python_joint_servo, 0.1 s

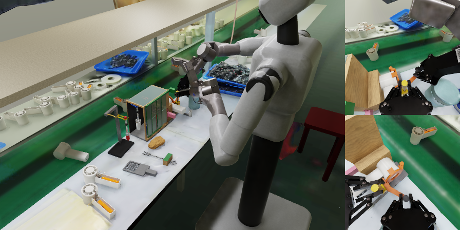R joints 60 45 -71 -93 59 51 9, 518 -100 90, 38 43 -82, 75 -66 1, 16. L joints -14 8 48 -108 -36 43 44, 484 -38 122, 84 -29 -46, -32 -95 0, 15. Camera -187 1022 825, 46 -69 -56, -84 -55 -1
right.servo_j([1.042, 0.784, -1.247, -1.619, 1.031, 0.893, 0.149])
right.gripper.move(0.016)
left.servo_j([-0.240, 0.141, 0.829, -1.878, -0.630, 0.755, 0.764])
left.gripper.move(0.015)

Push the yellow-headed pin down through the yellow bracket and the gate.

right.gripper.move(0.000)
left.servo_j([-0.248, 0.165, 0.855, -1.857, -0.652, 0.718, 0.772])
left.gripper.move(0.010)
